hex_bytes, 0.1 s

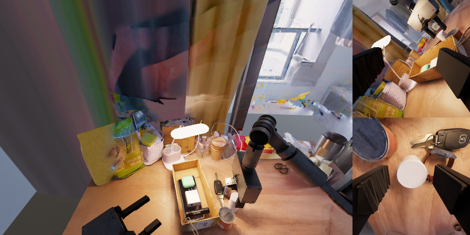R 230 597 351, 0 100 1, 7 -1 100, 59. L -76 515 250, 78 -5 62, 40 79 -45, 72. Base. Camera 688, 0 57 82, 100 0 0

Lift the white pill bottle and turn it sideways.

8048078118008008002F880080080080080080000E800800800
